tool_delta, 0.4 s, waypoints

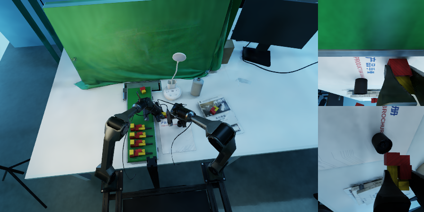R 145 935 494, 30 91 30, -13 -27 95, 35. L 9 1014 550, 50 87 5, -11 0 99, 27. Camera 1040, -1 85 53, 100 2 0

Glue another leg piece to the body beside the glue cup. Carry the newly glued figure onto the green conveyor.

R508497513497505500465 L500500500500500500473
